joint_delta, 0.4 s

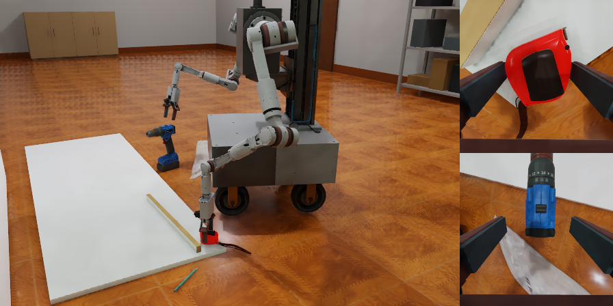R joints 110 -58 -88 -89 41 98 -36, 503 -466 319, 21 16 -97, 59 -81 -1, 78. L joints -80 -53 144 -91 -16 57 -34, 311 424 39, -1 0 -100, -31 -95 1, 76. Torso joints 129. Base. Camera 353 1911 960, -9 -94 -34, -100 9 0

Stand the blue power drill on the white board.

L502513500468500518497502 B500500500
